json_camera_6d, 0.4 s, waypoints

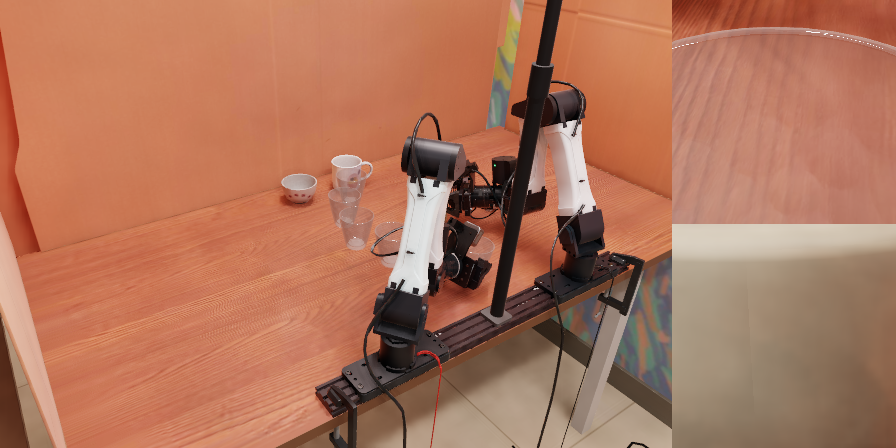R 265 -71 1484, -94 -1 33, 30 -48 82, 66. L 307 82 1285, 71 -7 71, 67 39 -63, 74. Camera 782, 0 -85 -52
{"right": {"position": [0.265, -0.071, 1.484], "rotation": [-0.149, -0.876, -0.459, 0.299, -0.483, 0.823], "gripper": 0.066}, "left": {"position": [0.307, 0.082, 1.285], "rotation": [0.231, -0.919, -0.320, 0.671, 0.388, -0.632], "gripper": 0.074}}

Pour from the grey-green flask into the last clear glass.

{"right": {"position": [0.265, -0.071, 1.484], "rotation": [-0.150, -0.875, -0.460, 0.297, -0.483, 0.823], "gripper": 0.060}, "left": {"position": [0.301, 0.090, 1.297], "rotation": [0.242, -0.935, -0.259, 0.738, 0.351, -0.576], "gripper": 0.065}}
